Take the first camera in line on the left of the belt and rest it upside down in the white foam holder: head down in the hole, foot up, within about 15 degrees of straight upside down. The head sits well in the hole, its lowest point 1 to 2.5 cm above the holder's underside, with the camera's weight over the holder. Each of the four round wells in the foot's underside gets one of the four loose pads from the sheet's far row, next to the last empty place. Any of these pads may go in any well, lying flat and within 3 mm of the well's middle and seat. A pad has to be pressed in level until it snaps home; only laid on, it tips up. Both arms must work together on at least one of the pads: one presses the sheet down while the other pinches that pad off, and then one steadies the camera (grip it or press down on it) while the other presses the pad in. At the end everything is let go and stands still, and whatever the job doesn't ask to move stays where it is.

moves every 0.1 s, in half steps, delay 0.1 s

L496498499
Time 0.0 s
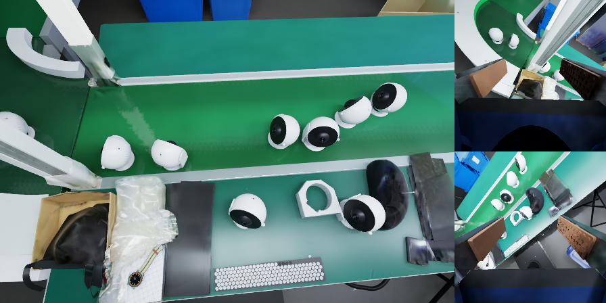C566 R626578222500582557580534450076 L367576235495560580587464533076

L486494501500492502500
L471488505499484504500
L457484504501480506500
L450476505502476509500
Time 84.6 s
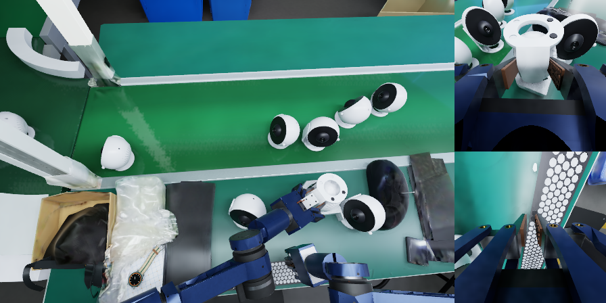C566 R546688240498600499529500404013 L567663286569563537548499412044

R497504495
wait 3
R500500502
R501502504500502500500
hold
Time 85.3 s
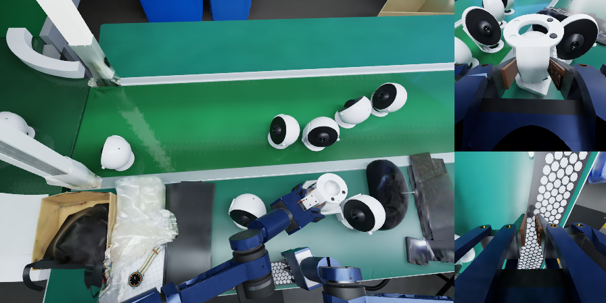C566 R546688240498600499529500404013 L567663286569563537548499412044

R500502500
R500504500
hold
R500502500
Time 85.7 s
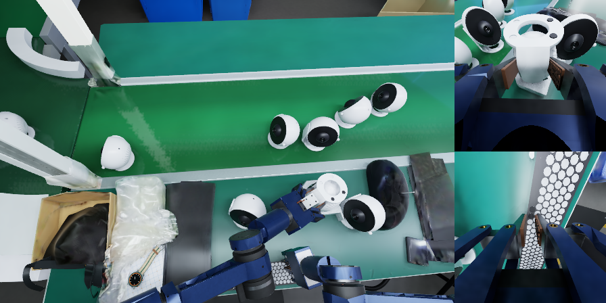C566 R546689240498600499528500404013 L567663286569563537548499412044

R500504500
hold
R500502500
R500502502
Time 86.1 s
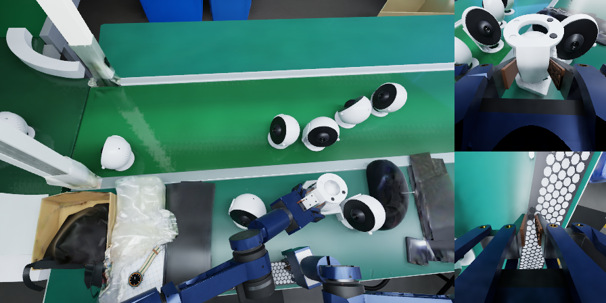C566 R546689240498600499528500404013 L567663286569563537548499412044

R500504500
hold
hold
hold
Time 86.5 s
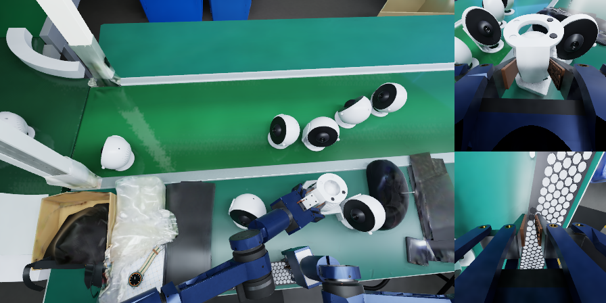C566 R546690240498600499528500404013 L567663286569563537548499412044

hold
R498500500
hold
R498500500
R496500501
R498500502500500500495
R500500500500500500495
R496498497500500502495
R500498500500500500495
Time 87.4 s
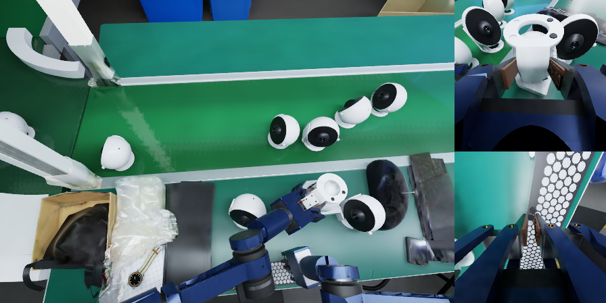C566 R546690240498600499528500404009 L567663286569563537548499412044

R500500502500500500495
hold
hold
hold
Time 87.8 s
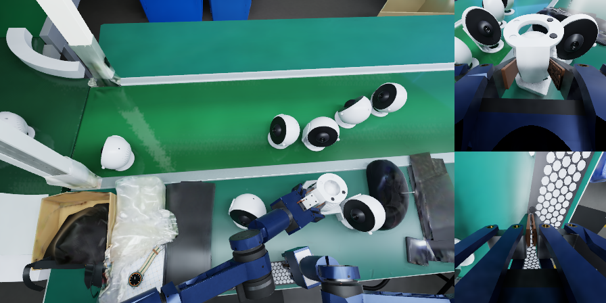C566 R546690240498600499528500404002 L567663286569563537548499412044

hold
R500496500
R500494500
R500490500
R500484500
R504480503
R505476505
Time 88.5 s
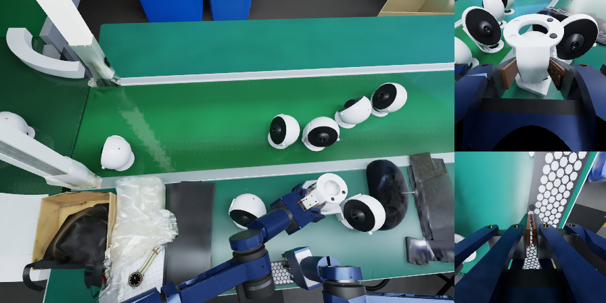C566 R546687240497600499528500404002 L567663286569563537548499412044

R509476508
R510476510
R507486507
R502496502
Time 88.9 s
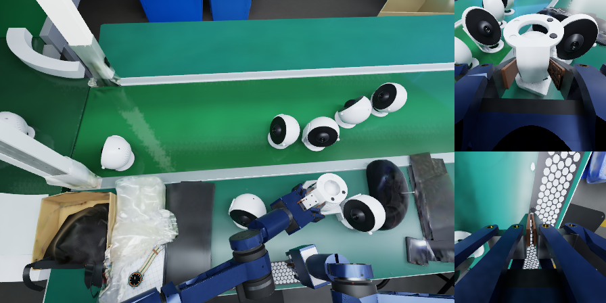C566 R547682241497600499528500404002 L567663286569563537548499412044

hold
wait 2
R507492505
R514484511
R518482513
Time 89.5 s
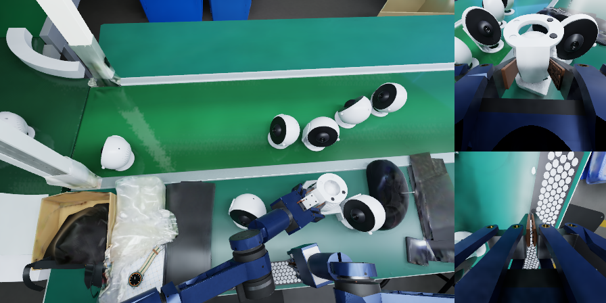C566 R549681242497600499528500404002 L567663286569563537548499412044

R518482512
R518482512
R518482512
R518482513
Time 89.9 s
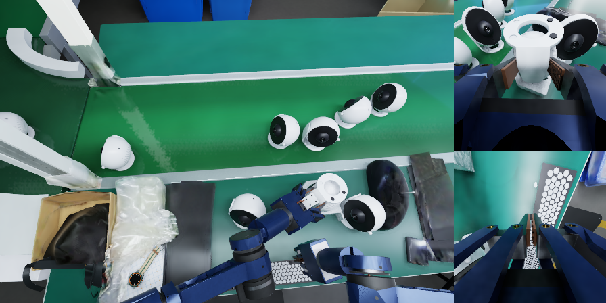C566 R553677244497600499528500404002 L567663286569563537548499412044

R516482513
R516482511
R518482512
R518482512
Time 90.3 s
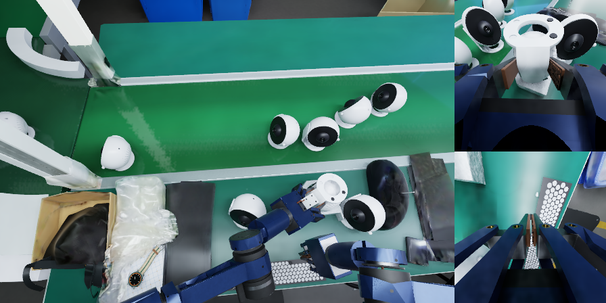C566 R556673247497600499528500404002 L567663286569563537548499412044

R518482513
R518482513
R518482513
R518482513
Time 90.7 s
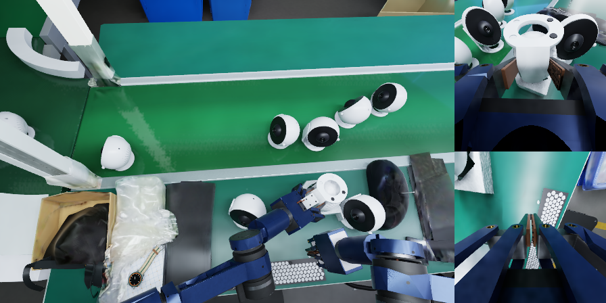C566 R560669249498600499528500404002 L567663286569563537548499412044

R516482513
R516482513
R516484515
R517482515
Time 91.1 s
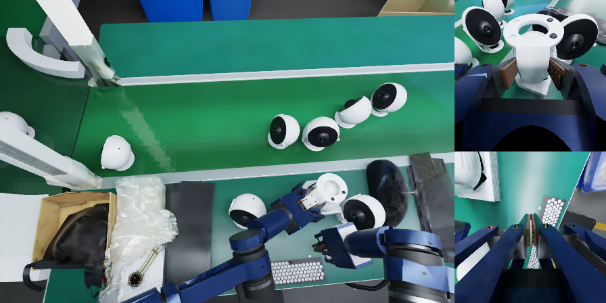C566 R564666252498600499529500404002 L567663286569563537548499412044

R517482515498500500500
R515484517
R513484517
R515484517
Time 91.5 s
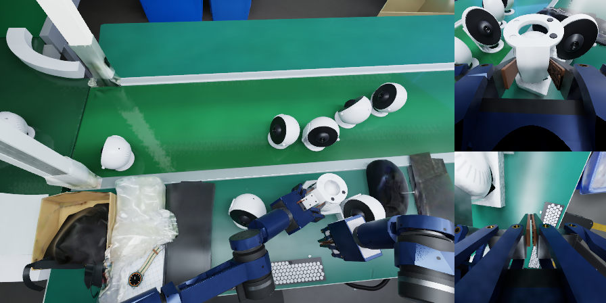C566 R567662255498600498529499404002 L567663286569563537548499412044

R515484517
R513484517
R513484519
R512484521
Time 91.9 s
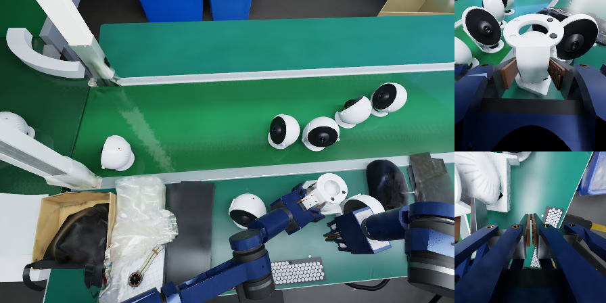C566 R570659259498600498529499404002 L567663286569563537548499412044

R512484521
R510486520
R510486522
R508488524
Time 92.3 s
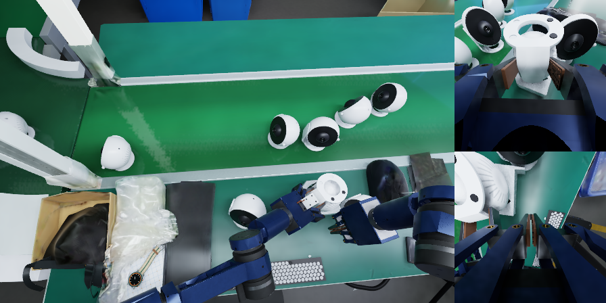C566 R573656263498600498529499404002 L567663286569563537548499412044

R506488523
R506488523
R505488525498500502500
R501492527
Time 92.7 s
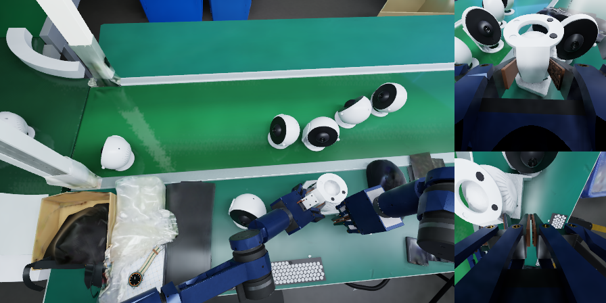C566 R574653269497600497529498404002 L567663286569563537548499412044

R501492527
R502492525
R497494526
R495496526
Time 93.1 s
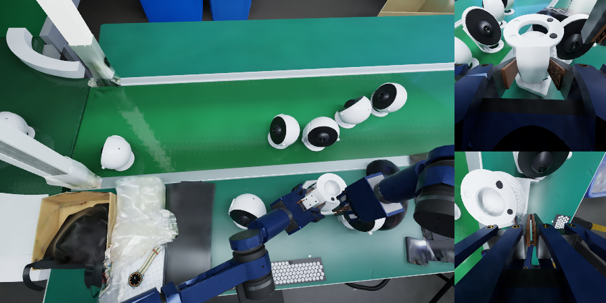C566 R574652274497600497528498404002 L567663286569563537548499412044

R495496526
R495498528
R493498527
R491498525
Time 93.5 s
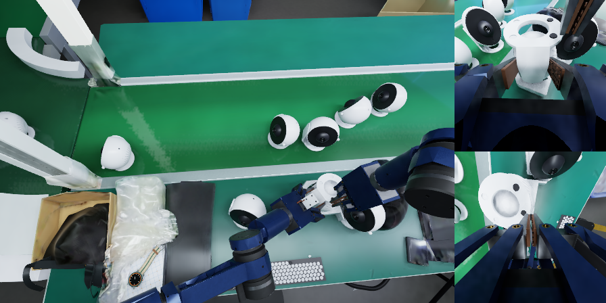C566 R573651280497600497528498404002 L567663286569563537548499412044

R492500523
R492502521
R490502519
R491500515
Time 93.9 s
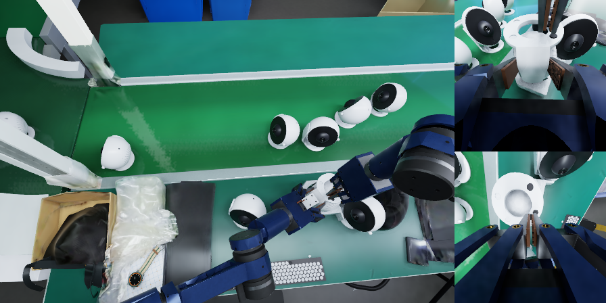C566 R572651285497600497528498404002 L567663286569563537548499412044

R494500513
R494502513
R494502513
R494502511
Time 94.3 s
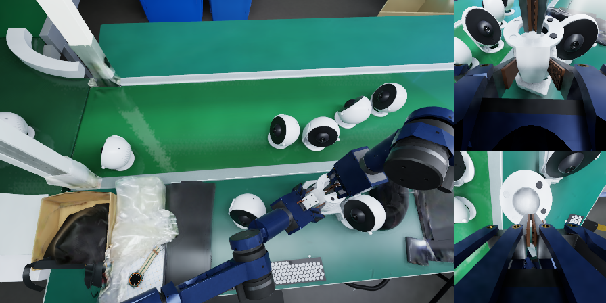C566 R571651288497600497528498404002 L567663286569563537548499412044

R494502509
R494502509
R495502507
R497500507498498500500
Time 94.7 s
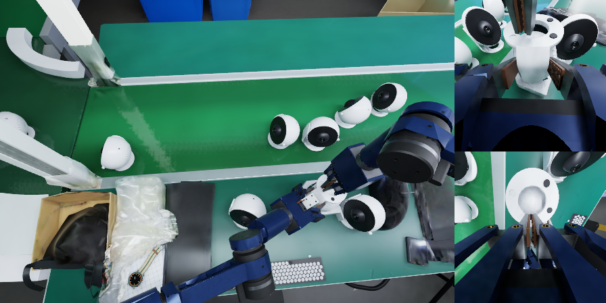C566 R569652290497600497528498404002 L567663286569563537548499412044

R497500507
R495502505
R497502504
R497500504
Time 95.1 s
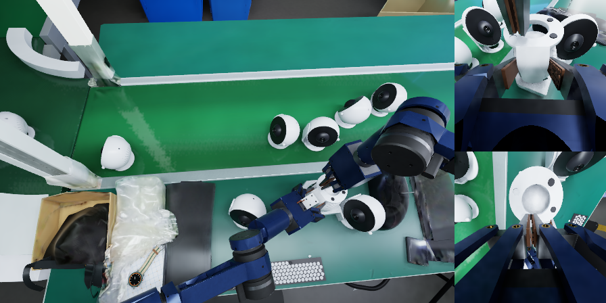C566 R569652291498600496529497404002 L567663286569563537548499412044

R497500504
R497502504
R497502504
R497500504
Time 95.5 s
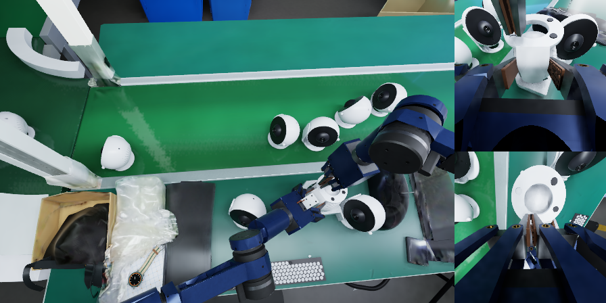C566 R568652292498600496529497404002 L567663286569563537548499412044

R497500504
R497502504
R497502504
R497500504
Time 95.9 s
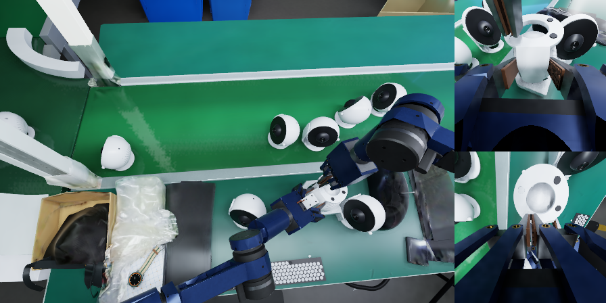C566 R568652293498600496529497404002 L567663286569563537548499412044

R497500504
R497502504
hold
hold
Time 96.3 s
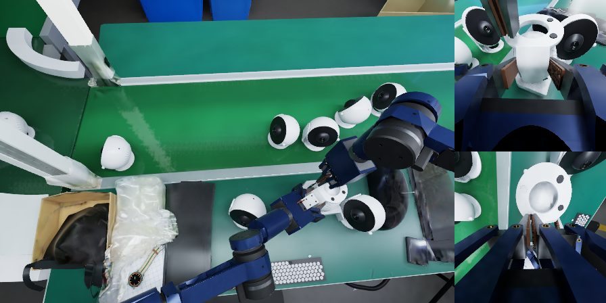C566 R567652293498600496529497404002 L567663286569563537548499412044

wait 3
R500502502
R502504502
R502504502502500500500
R502504502
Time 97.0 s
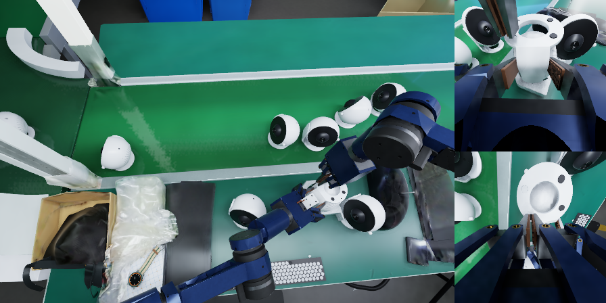C566 R567653294497600496530497405002 L567663286569563537548499412044

R500506500
R500506500
R500504500
R500504500
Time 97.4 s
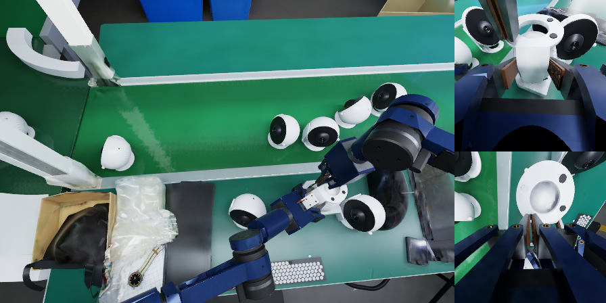C566 R567654294497600497530498404002 L567663286569563537548499412044

R500504500
R500504500
R502504500
R502504502
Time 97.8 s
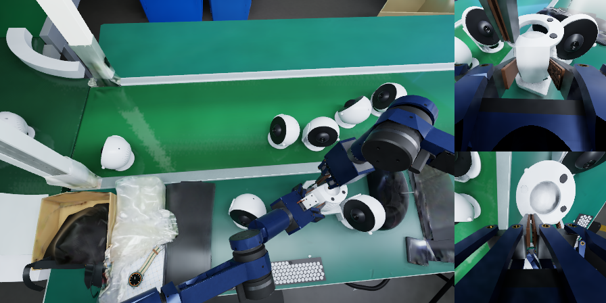C566 R567654294497600497529498404002 L567663286569563537548499412044

R500504502
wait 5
R500498500
R500496500500500500506
R500498500500500500505
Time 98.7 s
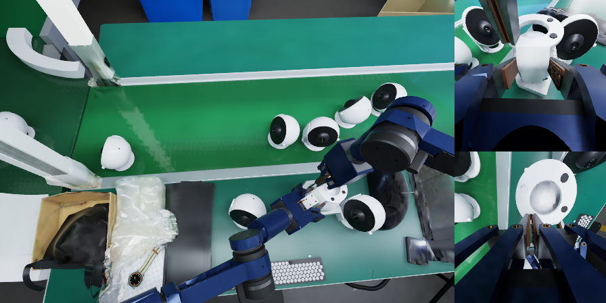C566 R567655294497600497529498404003 L567663286569563537549499413044

R500496500500500498511
R500492500500500498510
R500486500500500500507
R500484500
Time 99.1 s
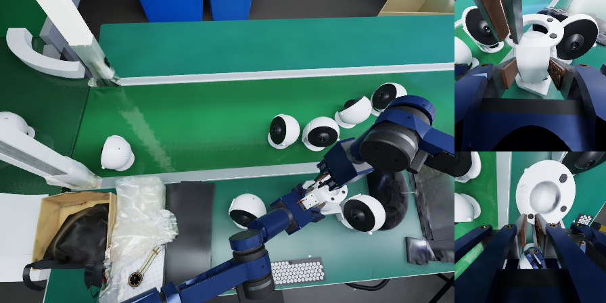C566 R567653294498600497529497404012 L567663286569563537549499413044

R500490502
hold
hold
hold
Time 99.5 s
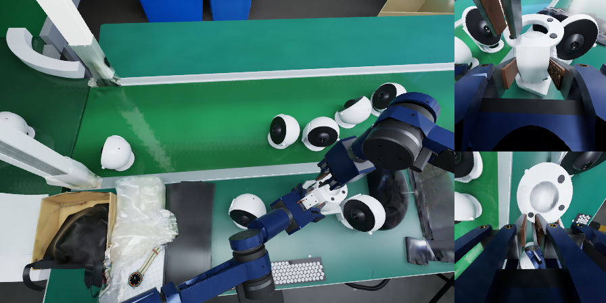C566 R567652294498600497529497404012 L567663286569563537549499413044

R501498496
R507496485
R516496468
R523494455
R527492442
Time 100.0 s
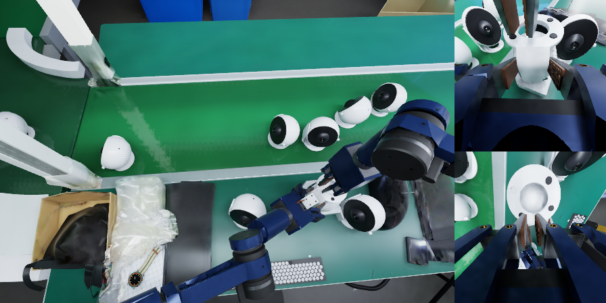C566 R570651287498600496530497405012 L567663286569563537549499413044

R529492430
R529492422
R528490416
R524492413
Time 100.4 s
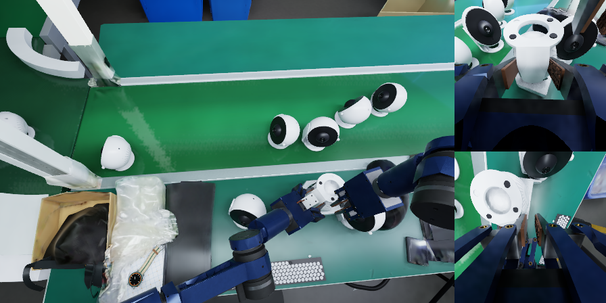C566 R575649270498600496530497405012 L567663286569563537549499413044

R523492419
R517494430
R512496445
R507498471
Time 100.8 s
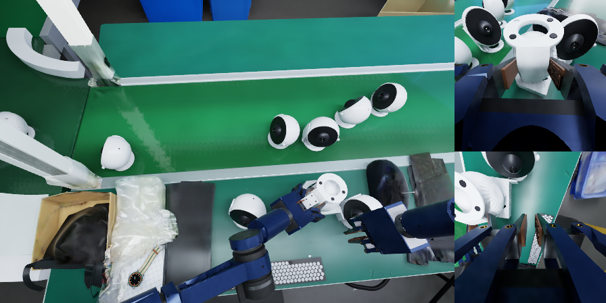C566 R579648255498600497530497405012 L567663286569563537549499413044

R502500488
hold
hold
hold
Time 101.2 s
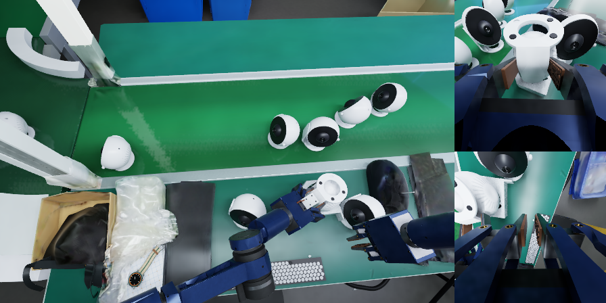C566 R579648254498600497530497405012 L567663286569563537549499413044

hold
R496510501502500498500
R481540503503502496500
R460578497501502494500
R438608484501498494500
R418622469
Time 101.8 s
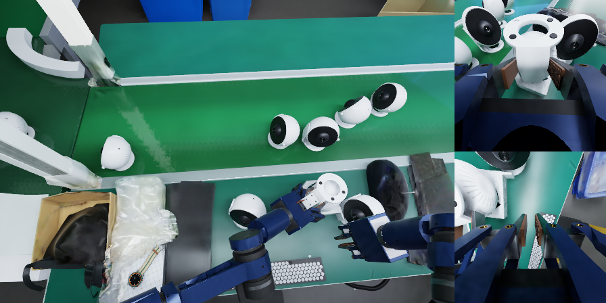C566 R572663254502600500528499404012 L567663286569563537549499413044

R400624447500498500500
R401610433499498504500
R414584435497498507500
R442550451497498506500
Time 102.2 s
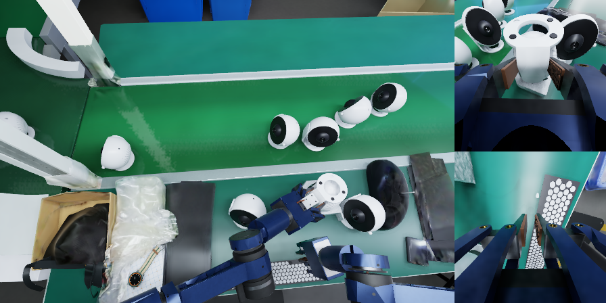C566 R551685242499600500528500404012 L567663286569563537549499413044

R478520478
R495504493
hold
hold
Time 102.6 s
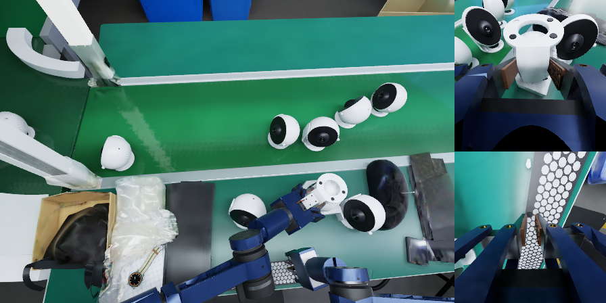C566 R548688240498600499529500404012 L567663286569563537549499413044

hold
R500502502
R499504504
hold
R502504500
R500504500
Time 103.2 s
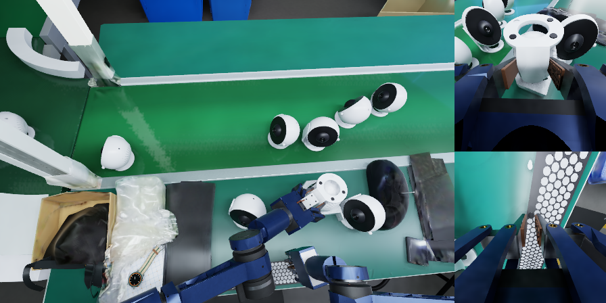C566 R549688240498600499528500404012 L567663286569563537549499413044

hold
R500502502
R502504502
hold
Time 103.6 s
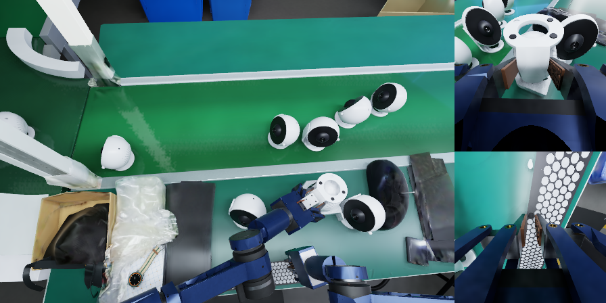C566 R549689240498600499528500404012 L567663286569563537549499413044

R500504500
hold
R500502500
hold
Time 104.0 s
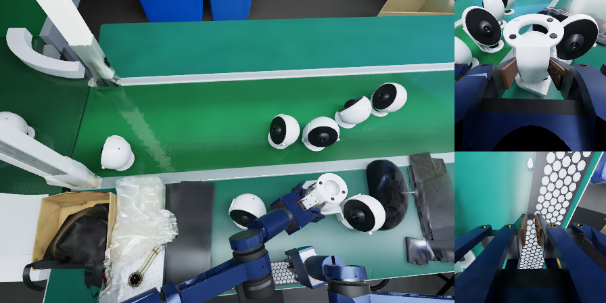C566 R549690240498600499529500404013 L567663286569563537549499413044

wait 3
R500502500
R498502500
R498500500500500500495
R500500500500500500495
R500500500500500500495
R498500500500500500495
R500498500500500500495
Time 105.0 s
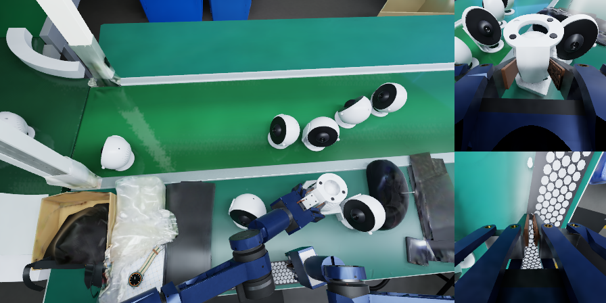C566 R548690240498600499529500404003 L567663286569563537549499413044

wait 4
R500498500500500500509
R500494500
R500488500
R500486500
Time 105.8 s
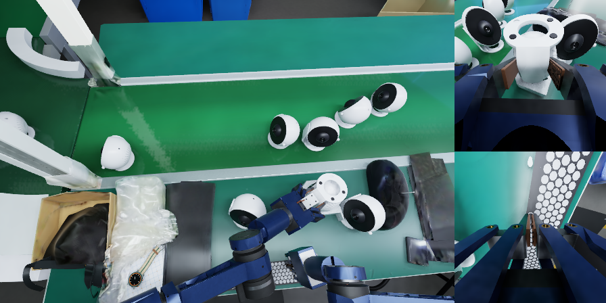C566 R548689240498600499529500404002 L567663286569563537549499413044

R504480503
R506474503
R509474508
R510476510
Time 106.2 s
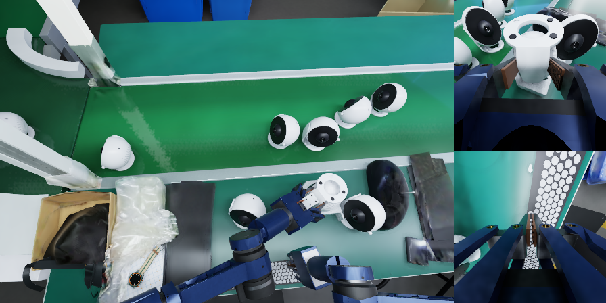C566 R549685241498600499529500404002 L567663286569563537549499413044

R507488507
R502496502
hold
hold
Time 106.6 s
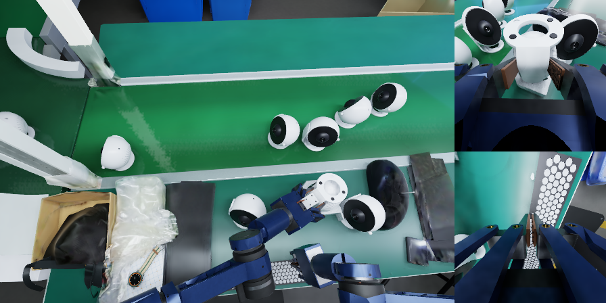C566 R550682242498600499529500404002 L567663286569563537549499413044

R507490503
R513480508
R514478511
R514480511
R514480513
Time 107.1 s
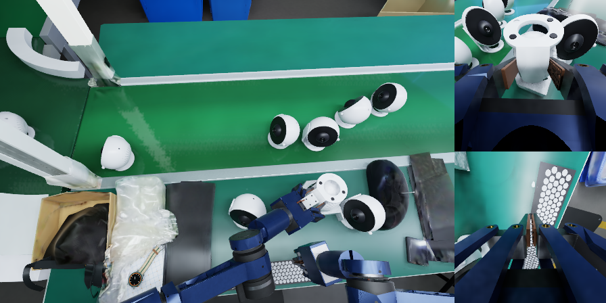C566 R553678243498600499529500404002 L567663286569563537549499413044

R514478513
R516478513
R516480513
R514480513
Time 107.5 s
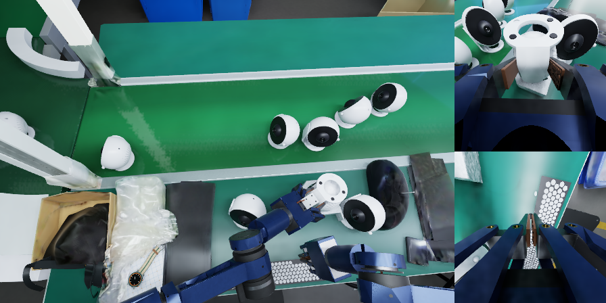C566 R556674245498600499529500404002 L567663286569563537549499413044

R514480513
R516480515
R516480515
R516482515
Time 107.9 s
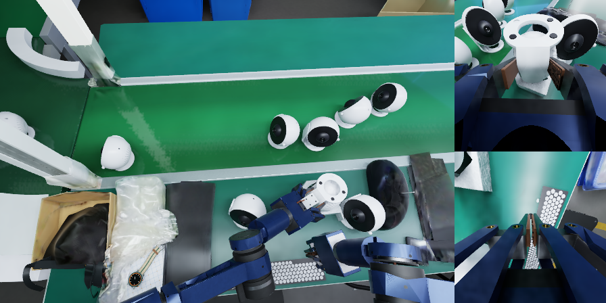C566 R559670249498600499529500404002 L567663286569563537549499413044

R516482515
R516482515
R516482515
R516482515
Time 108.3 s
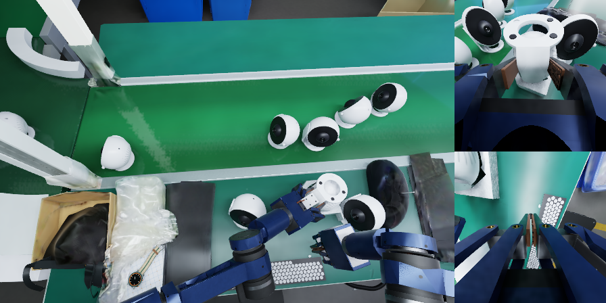C566 R562666251498600499529500404002 L567663286569563537549499413044

R515482517
R515484517498500500500
R515484517
R515482519
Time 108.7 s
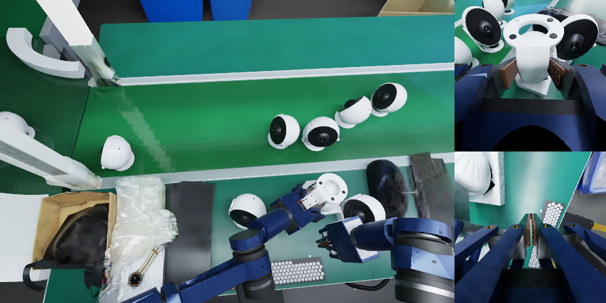C566 R566663255498600498529499404002 L567663286569563537549499413044

R515482519
R513484519
R513486519
R513486519
